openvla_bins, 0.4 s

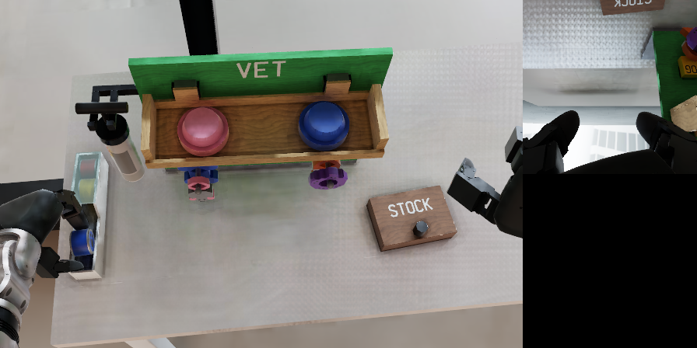R 259 -10 609, -5 -44 90, -100 6 -3, 56, tips -14 49 130, -16 114 128, -47 42 59. L -254 97 759, 38 49 79, -6 -83 55, 48, tips 10 55 126, 10 111 133, 45 42 55. Camera 776, 0 -44 -90

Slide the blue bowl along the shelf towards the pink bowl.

77 112 121 112 130 135 162 128 128 128 128 128 128 128 128 128 135 112 96 148 123 161 158 128 126 128 128 130 128 128 128 128
